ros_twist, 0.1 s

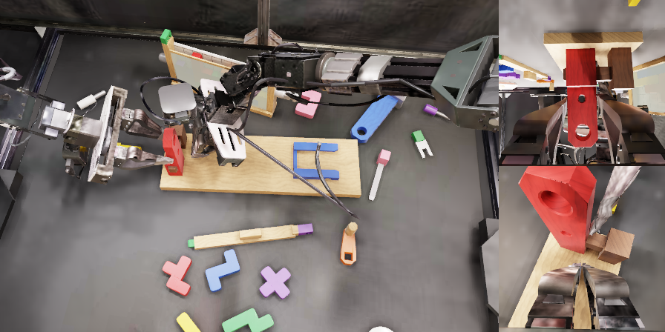R 161 92 27, -23 52 -82, 92 39 -1, 0. L 137 128 79, 8 -87 -50, 100 7 2, 33. Camera -168 -42 699, 42 5 -90, 11 -99 -1

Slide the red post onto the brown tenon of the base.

right_twist: {linear: {x: 0.000, y: 0.000, z: 0.000}, angular: {x: 0.00, y: 0.00, z: 0.00}}
right_gripper: {position: 0.000}
left_twist: {linear: {x: 0.031, y: -0.003, z: 0.000}, angular: {x: 0.00, y: 0.00, z: 0.00}}
left_gripper: {position: 0.000}
